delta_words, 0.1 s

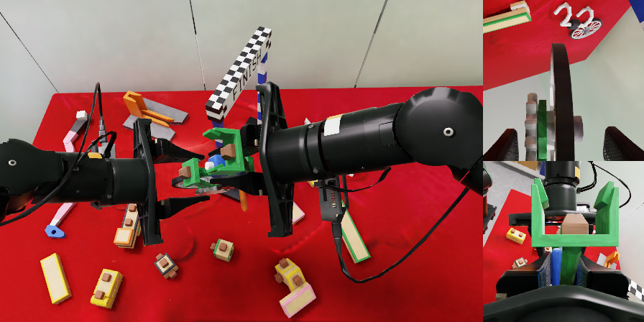R -35 347 205, -83 52 17, -6 -40 92, 24. L -80 420 229, 80 52 30, -13 -34 93, 51. Camera 693, -3 85 52, 100 4 0

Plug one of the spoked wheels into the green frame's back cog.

R right 0 close 24 L left 29 up 17 near 12 cw 1 tipleft 1 open 1
